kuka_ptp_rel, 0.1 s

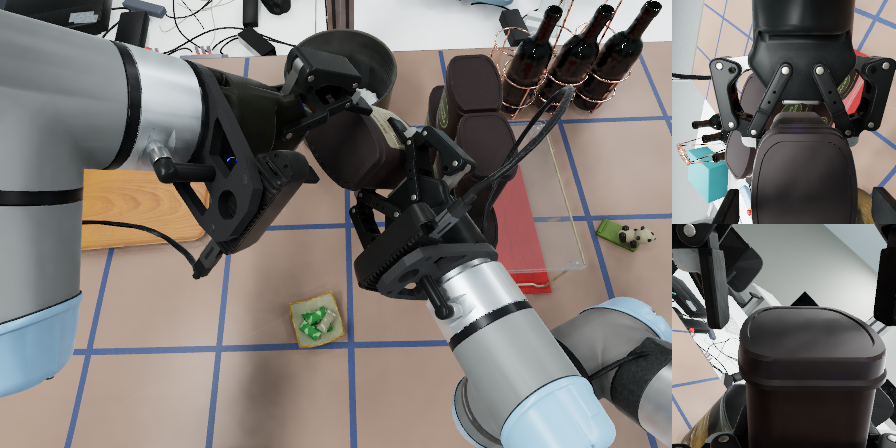R joints 114 -92 135 -217 -92 -47, 458 -33 409, 91 39 -12, 35 -61 71, 65. L joints -102 -75 -106 -55 58 128, 434 7 455, 36 -62 -70, -35 60 -72, 87. Camera 183 1 804, 42 3 -91, -1 -100 -4

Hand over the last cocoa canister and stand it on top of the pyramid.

R: GRIP(25.2)
L: PTP_REL {A1 0.14, A2 0.18, A3 0.09, A4 -0.34, A5 -0.08, A6 0.14}
L: GRIP(87.2)
